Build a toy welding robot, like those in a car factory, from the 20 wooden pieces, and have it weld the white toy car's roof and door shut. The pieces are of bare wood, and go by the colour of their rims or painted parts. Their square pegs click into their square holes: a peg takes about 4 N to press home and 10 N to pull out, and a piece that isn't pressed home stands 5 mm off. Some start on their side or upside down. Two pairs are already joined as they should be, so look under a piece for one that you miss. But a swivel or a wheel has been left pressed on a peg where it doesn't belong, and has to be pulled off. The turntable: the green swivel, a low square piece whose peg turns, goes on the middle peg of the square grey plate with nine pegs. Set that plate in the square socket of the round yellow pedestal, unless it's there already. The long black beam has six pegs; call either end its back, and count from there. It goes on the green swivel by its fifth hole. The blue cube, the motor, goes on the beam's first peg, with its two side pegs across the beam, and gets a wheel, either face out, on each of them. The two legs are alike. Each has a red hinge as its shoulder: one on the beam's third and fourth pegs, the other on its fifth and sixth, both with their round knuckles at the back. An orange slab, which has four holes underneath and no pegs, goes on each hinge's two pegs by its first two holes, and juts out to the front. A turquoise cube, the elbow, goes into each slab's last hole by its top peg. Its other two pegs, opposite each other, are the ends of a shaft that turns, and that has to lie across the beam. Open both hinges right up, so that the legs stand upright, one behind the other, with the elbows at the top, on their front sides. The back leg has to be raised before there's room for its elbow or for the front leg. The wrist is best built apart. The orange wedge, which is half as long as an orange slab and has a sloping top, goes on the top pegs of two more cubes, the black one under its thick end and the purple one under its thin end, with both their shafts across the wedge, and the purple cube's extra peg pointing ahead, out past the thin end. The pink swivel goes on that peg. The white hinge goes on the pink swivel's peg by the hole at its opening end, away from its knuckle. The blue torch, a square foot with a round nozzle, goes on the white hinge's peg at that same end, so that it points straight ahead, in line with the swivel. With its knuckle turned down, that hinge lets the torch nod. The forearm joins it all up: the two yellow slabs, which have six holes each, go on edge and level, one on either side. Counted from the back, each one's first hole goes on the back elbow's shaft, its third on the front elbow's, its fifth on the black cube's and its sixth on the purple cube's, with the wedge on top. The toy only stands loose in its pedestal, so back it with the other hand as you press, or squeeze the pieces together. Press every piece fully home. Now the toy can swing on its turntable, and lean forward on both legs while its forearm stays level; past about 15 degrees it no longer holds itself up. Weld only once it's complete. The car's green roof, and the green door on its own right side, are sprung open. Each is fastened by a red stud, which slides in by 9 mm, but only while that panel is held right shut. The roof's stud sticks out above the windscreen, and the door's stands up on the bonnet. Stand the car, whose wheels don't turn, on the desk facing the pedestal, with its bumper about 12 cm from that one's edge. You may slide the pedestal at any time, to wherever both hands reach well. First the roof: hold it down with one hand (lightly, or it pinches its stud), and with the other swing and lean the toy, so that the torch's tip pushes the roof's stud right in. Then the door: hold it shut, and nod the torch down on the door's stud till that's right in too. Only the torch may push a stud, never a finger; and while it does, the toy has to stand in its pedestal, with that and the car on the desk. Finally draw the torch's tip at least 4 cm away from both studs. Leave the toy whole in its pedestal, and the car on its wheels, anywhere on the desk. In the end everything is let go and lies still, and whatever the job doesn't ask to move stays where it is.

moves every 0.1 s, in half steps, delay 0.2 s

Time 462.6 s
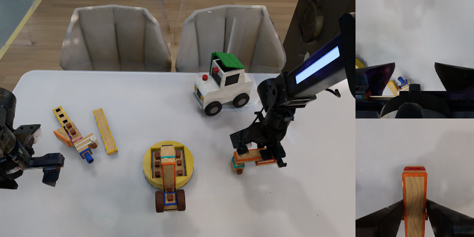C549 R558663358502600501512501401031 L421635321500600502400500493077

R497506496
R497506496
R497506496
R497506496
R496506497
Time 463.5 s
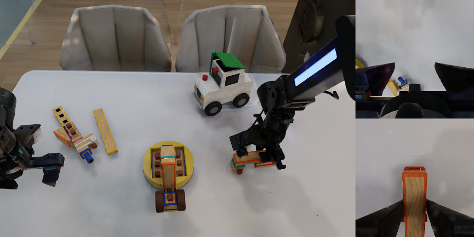C549 R558664358500600500512500401031 L421635321500600502400500493077

hold
R500502502498502502490
R501504504
hold
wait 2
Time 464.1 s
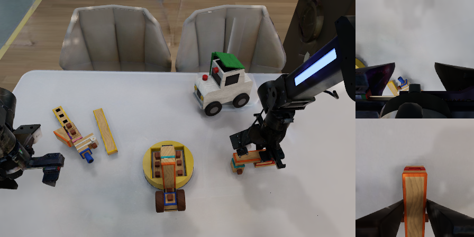C549 R558665359499600500512500401031 L421635321500600502400500493077

hold
R500502498500502502490
R500506498
R502506500
R500506500
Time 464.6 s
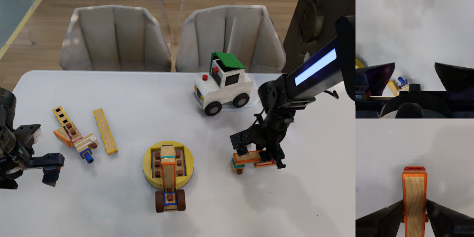C549 R558665358499600499512500401031 L421635321500600502400500493077

R502504502
R502504502
R502508502
R500512502
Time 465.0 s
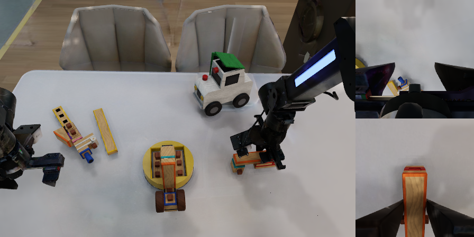C549 R558666358498600499511499401031 L421635321500600502400500493077

R500508502
R500504502
hold
hold
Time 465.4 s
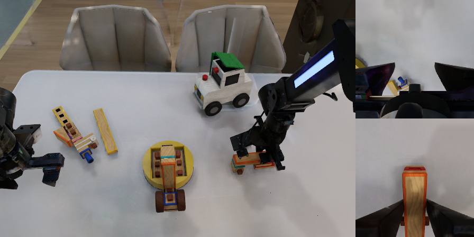C549 R558667358498600499511499401031 L421635321500600502400500493077

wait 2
R502506498
R506512497498500498490
R509514495
R511514491497500494490
R509512493
R509512493
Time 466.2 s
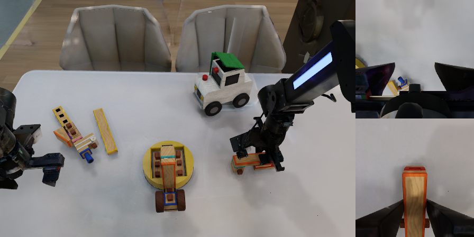C549 R558668358498600499511499401031 L421635321500600502400500493077

R509512493
R509512493
R502506498500500498490
R497498504502500502490
R498488502
R498476500
R498478500
R498482502
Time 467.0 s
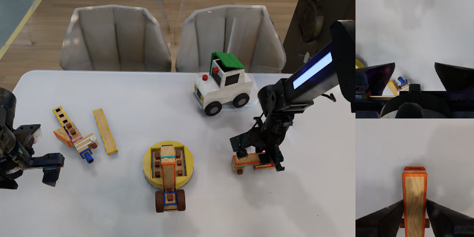C549 R558668358498600499511499401031 L421635321500600502400500493077

R498490498
R498492498
R498492500
R498492500
R498492500
R498494500
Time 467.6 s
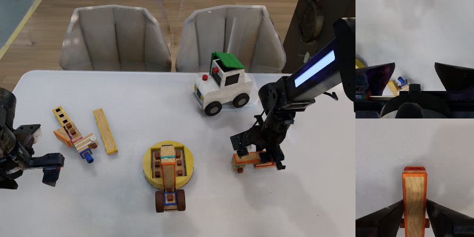C549 R558666358498600499511499401031 L421635321500600502400500493077

R498498500
hold
hold
R500482500
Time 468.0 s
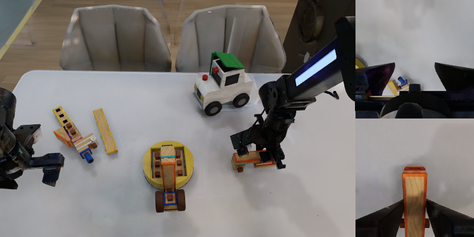C549 R558665359498600499511500401031 L421635321500600502400500493077

R498466500
R490454501502514500490
R484452500500528500490
R472448500500538502490
R462446501500544502490
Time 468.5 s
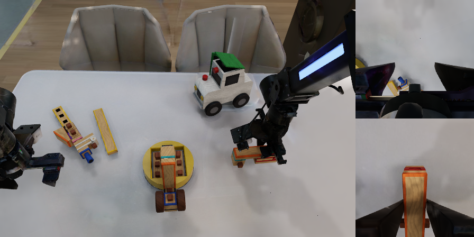C549 R557659359498600500506500400031 L421635321500600502400500493077

R451450506502546502490
R449458505502546502490
R447466505500546500490
R447470507500548500490
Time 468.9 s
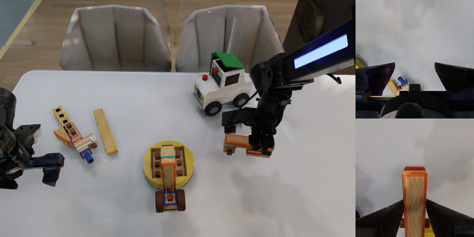C549 R549649359497600501481500402031 L421635321500600502400500493077

R442472510502548500490
R440474510502548500490
R438478512504548499490
R442486510502548498490
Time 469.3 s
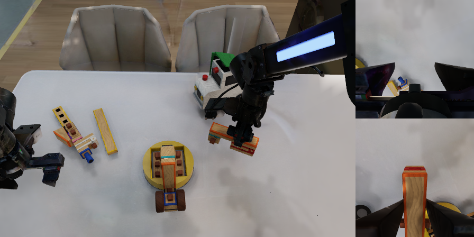C549 R537644360496600501455499411031 L421635321500600502400500493078

R444492509502548498490
R446494509502548498490
R440494512502548498490
R438496512502548498490
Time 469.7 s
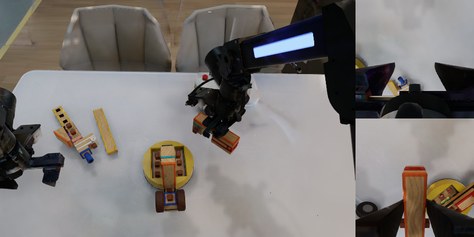C549 R526640361496600503435500424031 L421635321500600502400500493078

R440500512502548498490
R440502512502548498490
R442506512502548498490
R444506511504548499490
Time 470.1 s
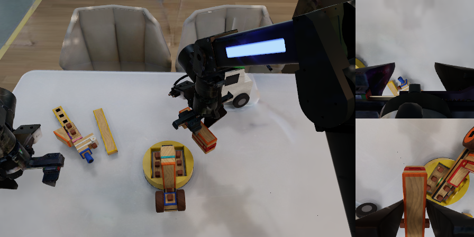C549 R512639362496600504414499448031 L421635321500600502400500493078

R444512513504548497490
R444516515504546497490
R466514512504532497490
R477516509503528496490
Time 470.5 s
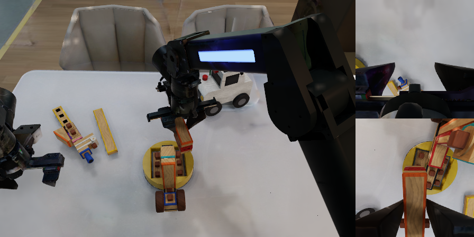C549 R499640363497600505403498474031 L421635321500600502400500493078

R478520515504528497490
R478520513504522497490
R488522511505512495490
R498524512505506495490
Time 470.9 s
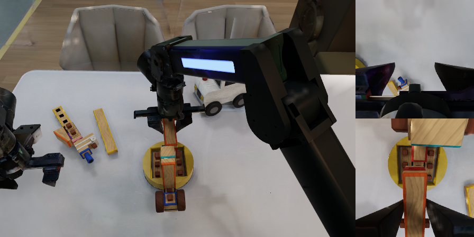C549 R492643363497600505400498491031 L421635321500600502400500493078

R502526512505502495490
R500522514506502497490
R500520516506502497490
R502520514506500497490
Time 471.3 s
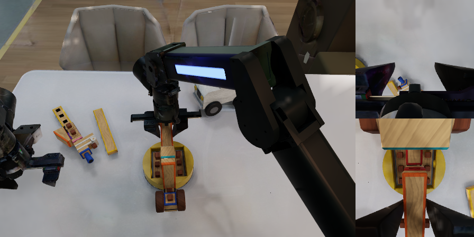C549 R491646363498600504400498494031 L421635321500600502400500493078

R505522511505500495490
R504520513506500497490
R505516511506500497490
R504510513506500497490
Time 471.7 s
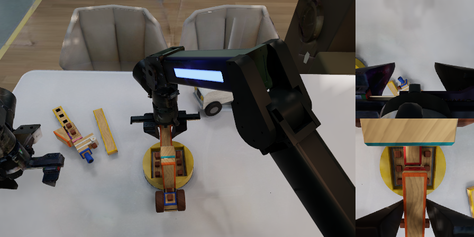C549 R490649363498600504400498494031 L421635321500600502400500493078

R504506513505500495490
R504504513505500495490
R507506511505500495490
R507506509505500495490
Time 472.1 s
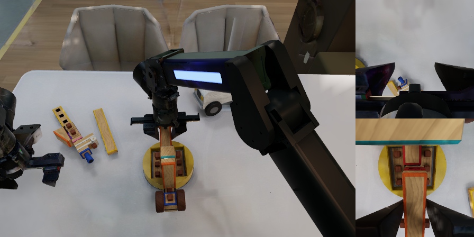C549 R490650364498600505400498494031 L421635321500600502400500493078

R505504507
R501502504
R499502504
hold
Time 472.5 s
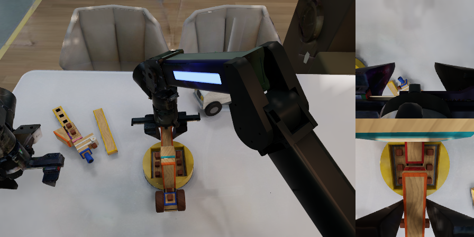C549 R491650364500600506400500494031 L421635321500600502400500493078

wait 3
R500502500
R500504498500500502490
R501504494
R501502490
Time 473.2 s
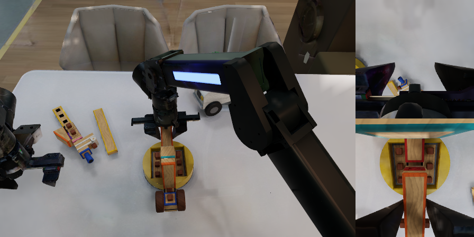C549 R491651365500600507400500494031 L421635321500600502400500493078

R499502492
R499504494
R500508498
R500512500
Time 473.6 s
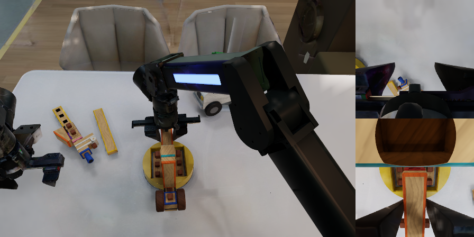C549 R491652364500600507400500494031 L421635321500600502400500493078

R500510500
R500506500
R500504498
R500504498
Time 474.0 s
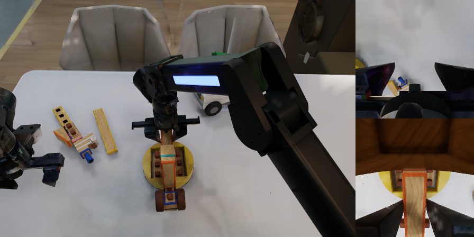C549 R491653364500600507400500494031 L421635321500600502400500493078

hold
R500504500
hold
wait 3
R503508496
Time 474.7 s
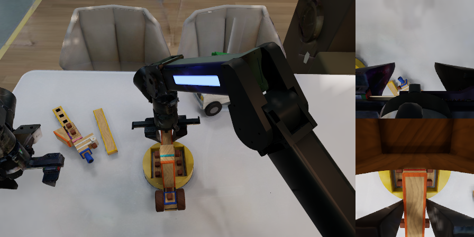C549 R491653364499600507400500494031 L421635321500600502400500493078

R505516495
R505520493498500498490
R507524493
R509530491495500495490
R512536489495500495490
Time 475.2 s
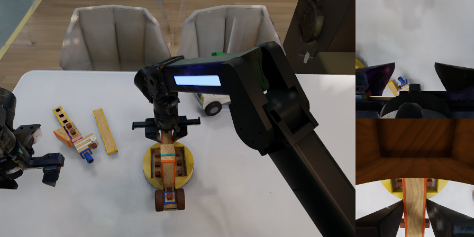C549 R491654364499600507400499494031 L421635321500600502400500493078

R512534489491500495490
R510528489487500494490
R512526485489500494490
R512524483493500495490
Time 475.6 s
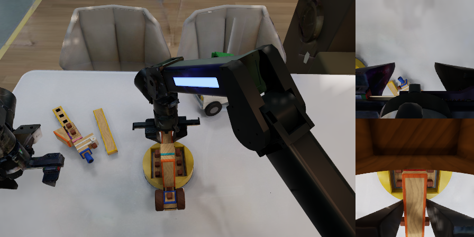C549 R491655365499600506400499494031 L421635321500600502400500493078

R512524483501500496490
R511524481508500497490
R510524483507500495490
R510526485
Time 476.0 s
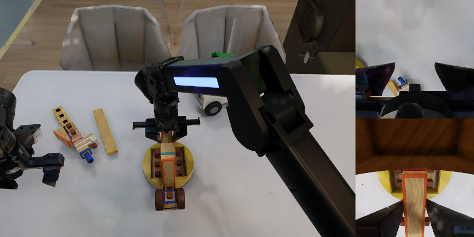C549 R491655365499600506400499494031 L421635321500600502400500493078

R510526485493500495490
R512524485487500494490
R512524483487500494490
R512524483490500497490
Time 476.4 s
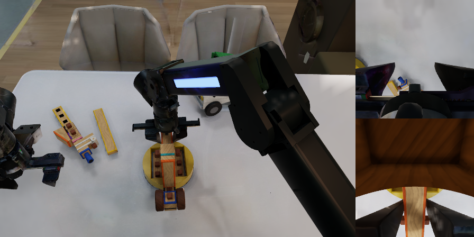C549 R491655365499599510400500494031 L421635321500600502400500493078

R506508489494500499490
R499490496498500502490
R501482494
R501476492
R501476492
R501480492
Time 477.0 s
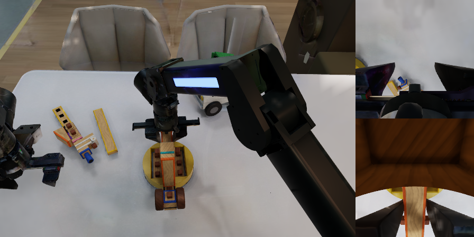C549 R491655365499600508400500494031 L421635321500600502400500493078

R501482492
R501482492
R501480492
R501482492
R501486492
R499494492
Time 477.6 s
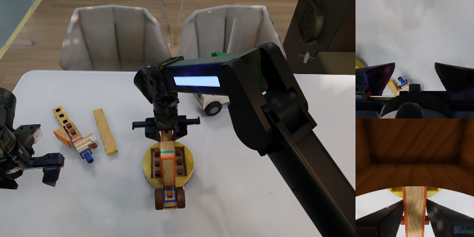C549 R491654365499600508400500494031 L421635321500600502400500493078

R499496494
R499498494
R499498494
R499500494
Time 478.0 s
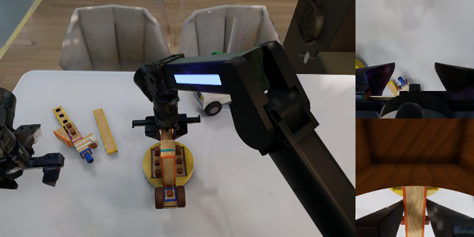C549 R491652365499600508400500494031 L421635321500600502400500493078

R499500496
hold
hold
hold
